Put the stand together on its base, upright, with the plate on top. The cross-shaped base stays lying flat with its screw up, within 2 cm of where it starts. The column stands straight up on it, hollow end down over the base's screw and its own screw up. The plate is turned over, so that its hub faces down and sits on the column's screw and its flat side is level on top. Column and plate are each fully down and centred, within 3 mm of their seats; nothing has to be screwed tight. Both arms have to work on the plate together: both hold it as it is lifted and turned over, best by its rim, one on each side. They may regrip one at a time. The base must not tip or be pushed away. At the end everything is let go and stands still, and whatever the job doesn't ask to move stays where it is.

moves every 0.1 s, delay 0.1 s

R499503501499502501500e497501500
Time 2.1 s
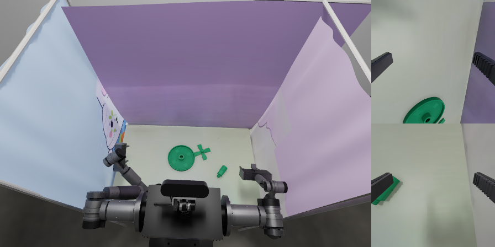C558 R609812355503581558600500494092e616806273 L413816381506586551505448586092e458787311

R492511502497505504500e489503501
R485520504495509507500e478505501
R478529505493513509500e468506502
R471534504491516509500e461506503
R465536502490517508500e457504504
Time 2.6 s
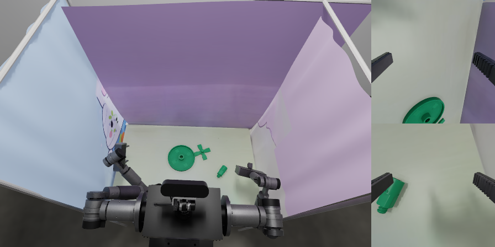C558 R602824358505588548595511470092e604807275 L413816381506586551505448586092e458787311

R458535501491517506500e453502503
R455531500492515503500e452499502
R456523499493513501500e456496503
R458515498495511499500e460494503
R464508499498508498500e467494501
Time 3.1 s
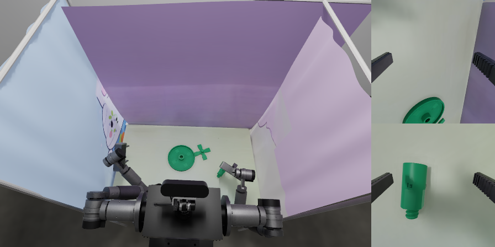C558 R583839359511593534582511444092e584807277 L413816381506586551505448586092e458787311

R473503499499505498500e475494500
R482500499e485496500
R492499500e494498500
R497499499
R497499499
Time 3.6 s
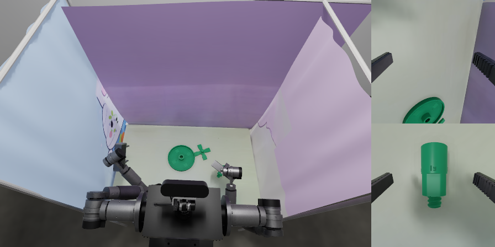C558 R574840360516594532578508438092e573805278 L413816381506586551505448586092e458787311

R497499499
R498500499
R498500499
hold
R499506500500500500467
R498512500501501500467
R499509499500501500478
R500509499500500500491
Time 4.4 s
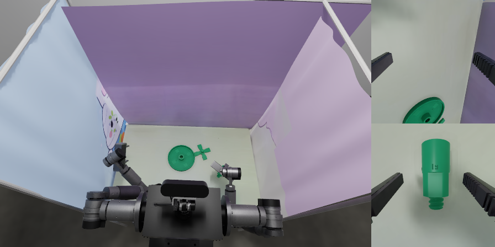C558 R573843359516593532578508437064e574805276 L413816381506586551505448586092e458787311

R500513500
R500509500
R500508500
R499512500
R500511499
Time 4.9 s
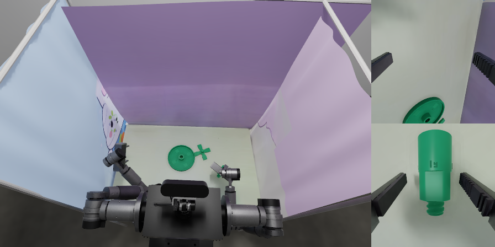C558 R573848360516593533578509437061e575806273 L413816381506586551505448586092e458787311

R500509499
R500506500
R500504500
R500502500500500500460
R499500499500500500460
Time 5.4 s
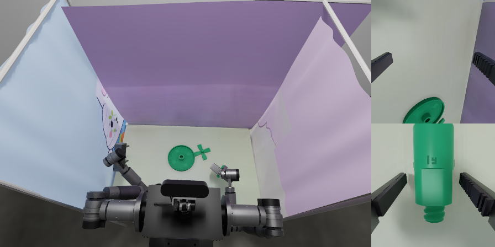C558 R573852360516593533578509438055e576806272 L413816381506586551505448586092e458787311

R499500499500500500460
R500500500500500500463
R500500500500500500464
R500500500500500500464
hold
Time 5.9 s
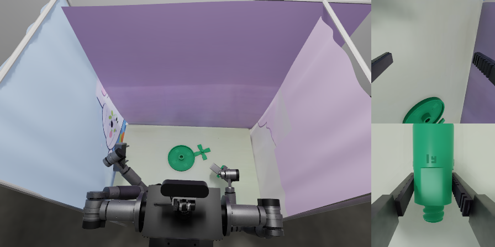C558 R573852360516593533578509438037e576806272 L413816381506586551505448586092e458787311

R500494500
R500488500
R500487500
R500487500
R500486500
R500486501
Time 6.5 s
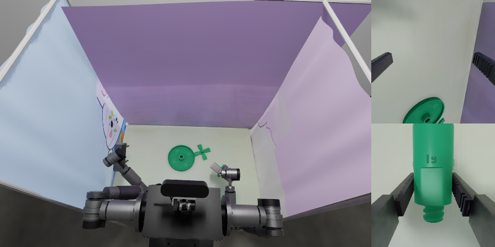C558 R573845359516593532578508437037e574806274 L413816381506586551505448586092e458787311

R500486501
R500486500
R500493500
hold
hold
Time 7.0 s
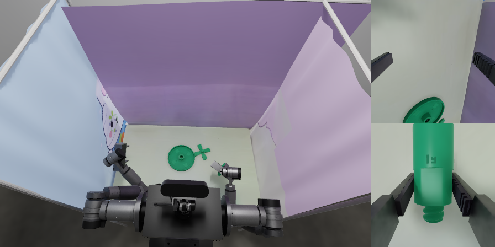C558 R573840359516593532577509437037e573805277 L413816381506586551505448586092e458787311

hold
R497501501500500501490e499500501
R488503505501501505490e497499500
R476506510502503511490e495498498
R466509514503505517490e493497496
R457508516503508523490e491497494
R449505519503511527490e489496494
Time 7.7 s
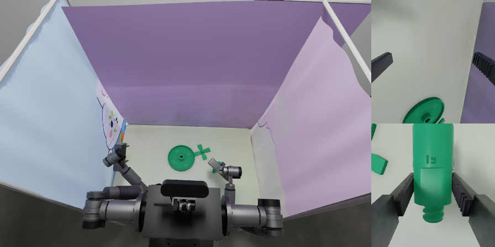C558 R561843365499593536570527434037e570804276 L413816381506586551505448586092e458787311

R445500522503515531490e488495493
R446494523502518535490e487494492
R449488526500521538490e487494492
R458482529498525540490e487493493
R470478531497528540490e487493492
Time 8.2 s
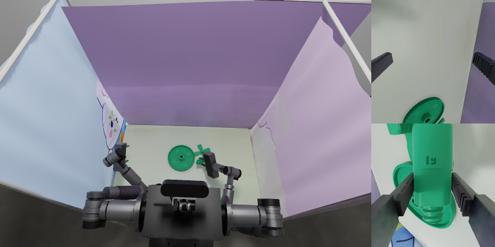C558 R532839381454572552505561421037e563801273 L413816381506586551505448586092e458787311

R484478531495529540490e487493492
R497481530493529539490e488493494
R509486529491529536490e489493495
R518491525491527533490e490494495
R522496520492524528490e491494495
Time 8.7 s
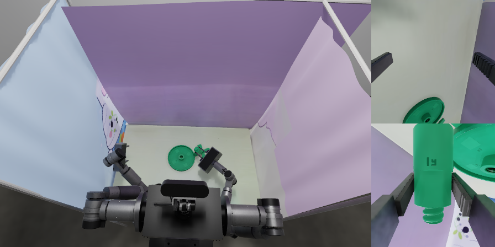C558 R531830396448544573433532433037e557798270 L413816381506586551505448586092e458787311

R523502514493521523490e493495495
R519503509495515517490e495496496
R511503504497508509490e497498498
R503501501499503503490e499499499
hold
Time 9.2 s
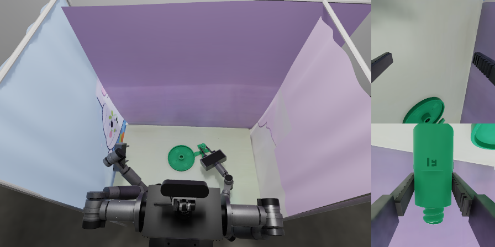C558 R540831401457535583411502454037e554796268 L413816381506586551505448586092e458787311

hold
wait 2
R501501500
R502502501499500501490
R501502501
R501502500
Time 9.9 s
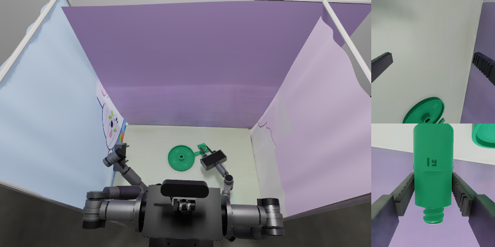C558 R541831401457535584411500455037e555796268 L413816381506586551505448586092e458787311

R501502500
R501502500e507504499
R500502500e508505498
R500503500
R500503500
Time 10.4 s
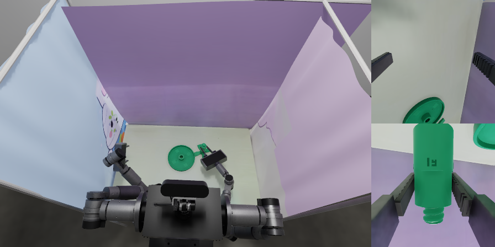C558 R541832401458535583411500455037e556797268 L413816381506586551505448586092e458787311

R500503500
R500502500
hold
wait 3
R500501500
R500502499
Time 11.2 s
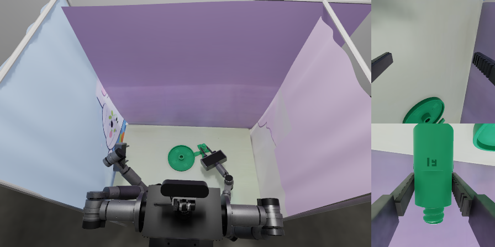C558 R541833401457535583411500455037e557797268 L413816381506586551505448586092e458787311

R500502499
R500502500
R500502500
R500503500
R500503500
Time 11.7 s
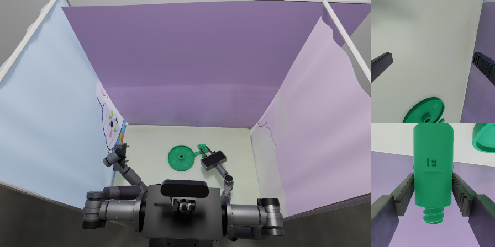C558 R541835401457535583411500455037e557797268 L413816381506586551505448586092e458787311

hold
R500501500
R500502500
R500503500
R500503500
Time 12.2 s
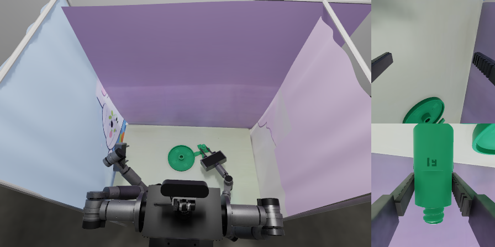C558 R541836401457535583411500455037e557798268 L413816381506586551505448586092e458787311

R500502500
R500501500
hold
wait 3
R500503500
R500505501
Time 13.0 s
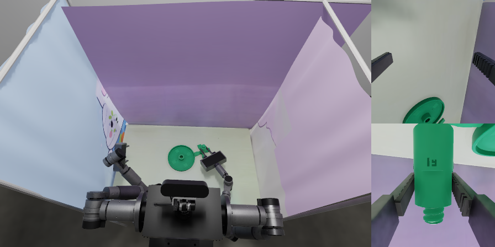C558 R541837401457535583411500455037e558798268 L413816381506586551505448586092e458787311

R500505500
R500505500
R500505500
R500505500
R500504500
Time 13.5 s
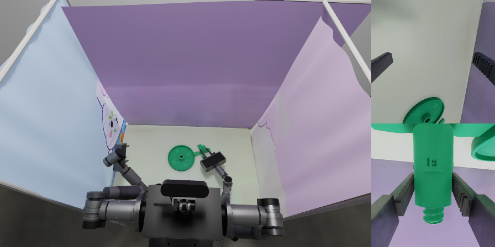C558 R541840401457535583411500455037e559798268 L413816381506586551505448586092e458787311

R500503500
R500502500499500500526
R501500500499500500526
R500500500500500500521
R500501500500500500508
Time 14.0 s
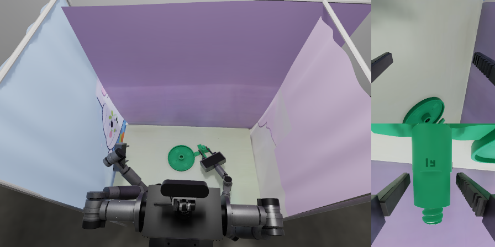C558 R541840401457536583411500454061e559798268 L413816381506586551505448586092e458787311

hold
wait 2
R499494501
R497489503
R496488503500498499500
R496487503500497498500
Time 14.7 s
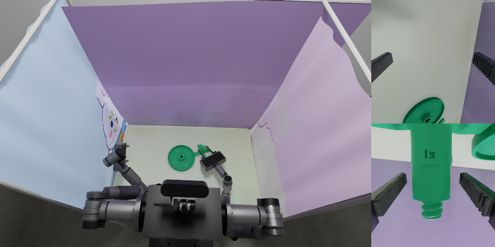C558 R540837402457536582411500454061e558798269 L413816381506586551505448586092e458787311

R497487503501496497500
R497488503501495497500
R497488503500495497500
R497487503501494496500
R496488502501492495500
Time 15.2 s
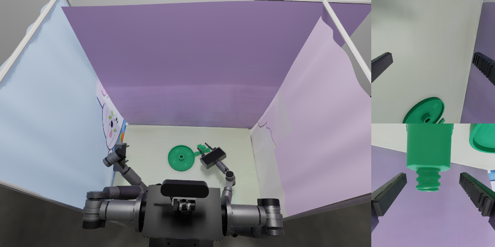C558 R538831403452538579416504447061e559799273 L413816381506586551505448586092e458787311

R496488502501492495500
R497487503501491494500
R497488503501490493500
R497488503501489493500
R497487503501488493500
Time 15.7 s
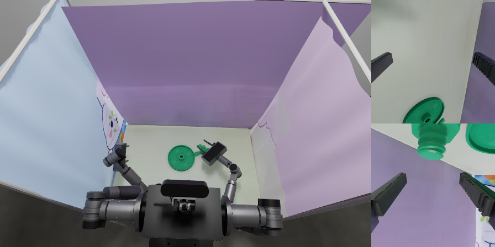C558 R536824405442543569429515431061e566801283 L413816381506586551505448586092e458787311

R498487503502487492500
R497488503502487491500
R498488503502486490500
R498488503502485490500
R499492503501492494500
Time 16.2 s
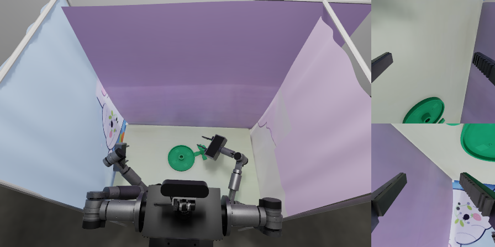C558 R534817406434551556450526417061e574802296 L413816381506586551505448586092e458787311

R500497502
hold
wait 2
R499502500500498499500e500499502
R494508498500495496500e498497506
R487514497501491492500e495495509
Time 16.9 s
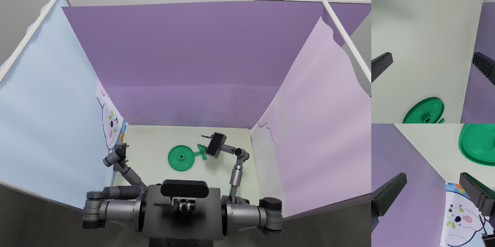C558 R534817406434555551457529414061e576800302 L413816381506586551505448586092e458787311

R481520495502486488500e492492513
R478525491503482484500e489489516
R476527488503478482500e487487519
R477528484503474480500e487484521
R480527481503471479500e486482522
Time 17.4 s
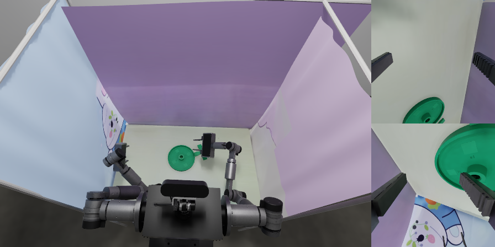C558 R521832401439574529504539408061e571794312 L413816381506586551505448586092e458787311

R485525478503468479500e485480521
R491522477503467479500e484479520
R498518477503467479500e485479518
R504513478502467479500e486479517
R510509481501468481500e487479515
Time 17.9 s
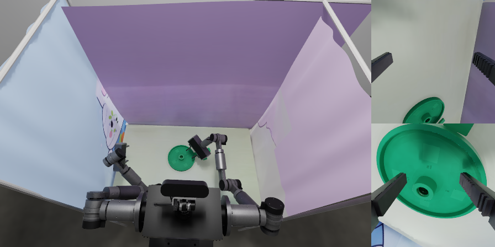C558 R517843389462592502565528430061e564784321 L413816381506586551505448586092e458787311

R514505484500471482500e488480513
R515503486499475484500e489483510
R515500491499480487500e491486507
R513499494499486491500e494490505
R507498497499492495500e497494503
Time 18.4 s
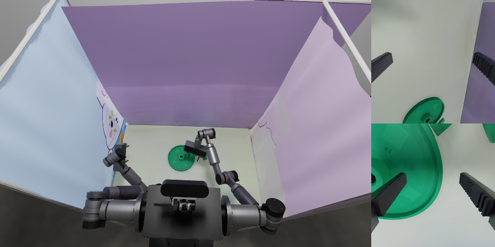C558 R524845381493599489595503469061e559775327 L413816381506586551505448586092e458787311

R502499499500497498500e499497502
hold
hold
hold
hold
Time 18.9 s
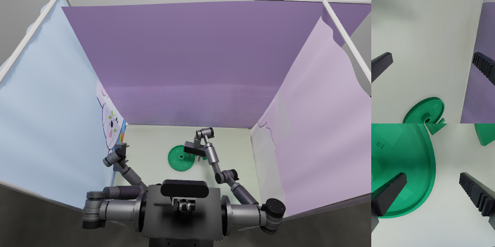C558 R525845381497599488597500474061e558774328 L413816381506586551505448586092e457787311

L503500503500501500500e499500501
L510499512501505500500e498500503
L521497522501510500500e496500506
L532495531501515500500e495500509
L541494536502518500500e493499511
L551494537502521501500e492499512
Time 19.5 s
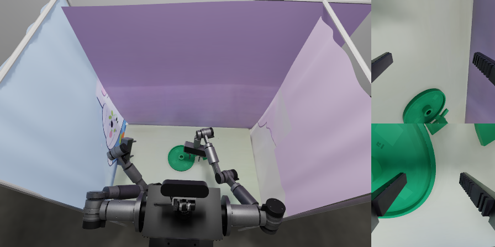C558 R525845381497599488597500474061e558774328 L425815391516585550521447582092e456786314

L559496535500524502500e491498514
L564498530498526502500e490497517
L566501522498527503500e489496518
L565508512496528505500e489496517
L561514502494527506500e488494518
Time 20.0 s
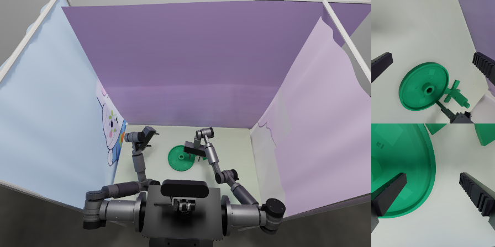C558 R525845381497599488597500474061e558774328 L463815405534588533563452561092e451785323

L553519494492525507500e488494518
L543524486490523508500e488493518
L531528480489521509500e488492517
L519530476489518510500e489492516
L508530475488515510500e490492514
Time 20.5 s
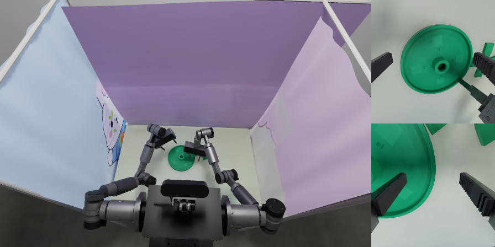C558 R525845381497599488597500474061e558774328 L484829396527596502590474535092e445781333

L500529475488512510500e491492514
L493525477490509510500e492493511
L489522480491507509500e493494509
L488517484492505507500e494494508
L490511488494503505500e496496506
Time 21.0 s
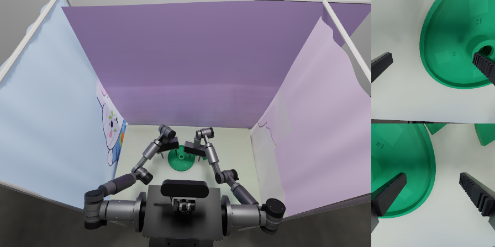C558 R525845381497599488597500474061e558774328 L480842385509598482597495522092e441778338

L494506494497502503500e498498503
L497502498e499499501
hold
hold
hold
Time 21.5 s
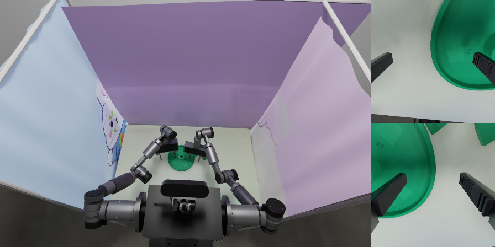C558 R525845381497599488597500474061e558774328 L478844382505597478598500520092e440777340

hold
R501505501500500500464 L500505501500500500460
R501509502500500500464 L499510501500499500460
R501511502500500500475 L500512500500499500460
R500512500500500500488 L500513500500500500460
R500510500500500500495 L500511500500500500471
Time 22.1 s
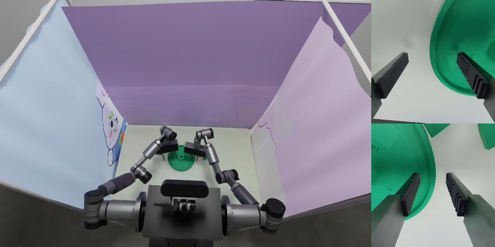C558 R526849382497599489597500474029e559774328 L478849383505597478598500521043e440777339

R500509500 L500509500500500500484
R500507500 L500507500501500500494
R500505500 L500506500
R500503500500500500473 L500504500500500500471
R500501500500500500474 L500501500500500500472
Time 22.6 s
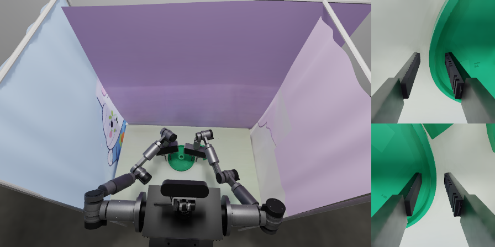C558 R526852381497599489597500475021e559775328 L478852382505598479598499521023e440778339

R500500500500500500484 L500499500500500500483
R500500500500500500495 L500499501500500500494
R500500500500500500495 L500500501500500500494
R500500500500500500495 L500500500500500500494
R500494501501500500495 L500495500
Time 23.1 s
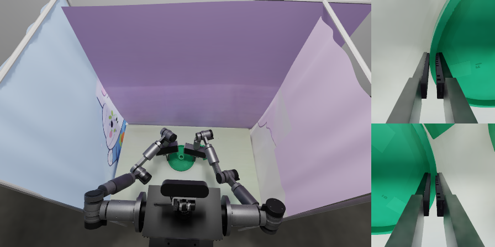C558 R525852382497599489597500475006e559775327 L478853382505598478598500520007e439779338

R500489501502500500495 L500489501502500500494
R500488501504500499495 L500488502505500500494
R500488503506500499495 L500490501506500500494
R500488503508500500494 L499490501507499499494
R500488503510500500494 L500489503509499499494
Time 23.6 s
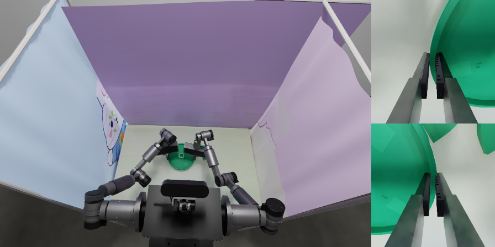C558 R526847383498600496597501475006e558778324 L478847383506599486598497520007e439782335

R500488504512500499495 L500490504511499500494
R500489504513500499495 L499492504513499500494
R500489505514500500495 L501491505515499499494
R501489506515499499494 L501490505515499499494
R501488506517499499495 L500492505515499499494
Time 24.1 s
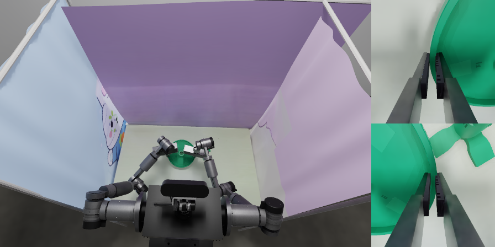C558 R526840386500598521597505477006e556787311 L478841386508599510598490519007e435792326

R500489505517499499494 L500492506517499499494
R500491505517500499494 L499492506517498500494
R500490505517500500495e514518476 L499492506517499500494
R500489506517499500494e516517478 L500492505517499499494
R501490506517499499494 L500492506517499499494
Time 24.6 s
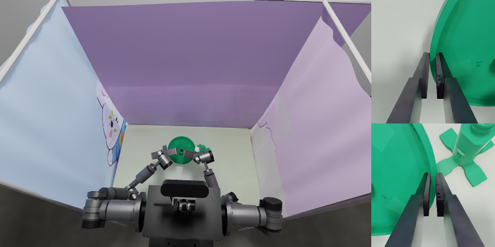C558 R526833389502586552597510480006e560796296 L479836390510590542597482516007e428800315

R501490505517499499495 L500492506517499500494
R501490505517499499495 L499492506517499500494
R501489504517499499495 L499491506517499500494e494511467
R500489503517499499495 L499490505517499500494e498511463
R501488504517499499495 L500490503516500500494
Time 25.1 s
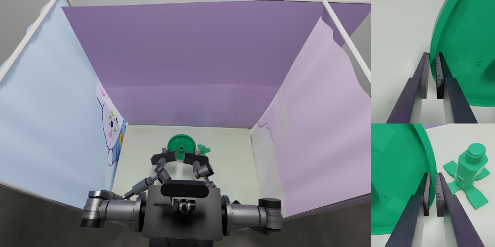C558 R526827392503564577598514485006e568803285 L479831393511571569596475510007e421806302

R500487504517499500495 L500489503516500500494
R500494501509499499495 L500494501509500500494e499504480
Le506502487
hold
hold
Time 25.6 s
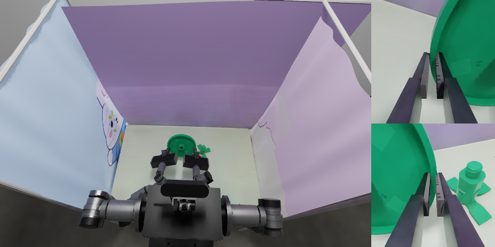C558 R526823393502549587598516488006e573806279 L479827394511558581596472506007e418809292

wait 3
L500500500500500500521
L500500500500500500521
L500500500500500500513
hold
hold
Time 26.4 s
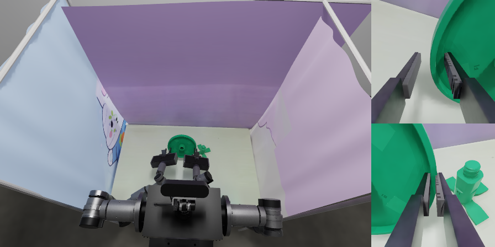C558 R527824393503550587599513489006e574806279 L479827394511558581596473506027e419809292

hold
hold
L497498497494496496500
L495495493488492492500
L495492493487492491500e534495498
L495493494487493491500e535493500
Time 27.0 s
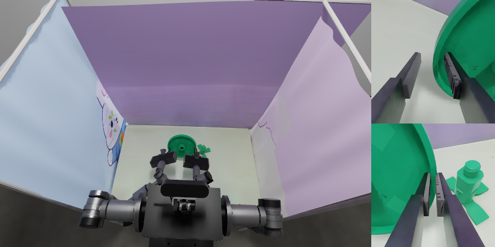C558 R527824393503550587598513489006e574806279 L477825393510566575593468516027e425808293

L495493494487492490500
L495493495487492491500
L496493498487492491500
L496493499487492491500
L496493499487492491500
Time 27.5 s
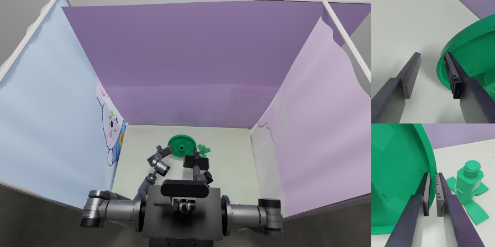C558 R527824393503550587598513489006e574806279 L473822390512583555582461542027e441801299

L497493500487492491500
L497493501487492491500
L497493502487492491500e503485532
L498493503487493491506e497486533
L497493504487493491506
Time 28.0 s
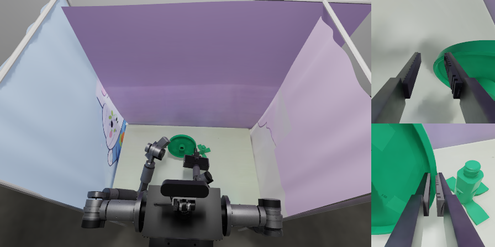C558 R527824393503550587598513489006e574806279 L471819391519592534567463564030e449793313

L498493505487492491507
L498493505487492492500
L499493505487492491505e491485527
L500494505488492491500e486487526
L499495506488493491505
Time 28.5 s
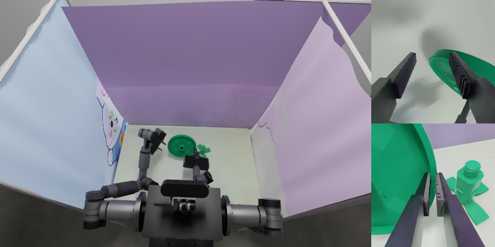C558 R527824393503550587598513489006e574806279 L471816393530594515552471580038e449784326

L499495506487492491500
L501495506487492491505
L502495507487493492500
L503495507487492492505
L503496506488492491500e485488517
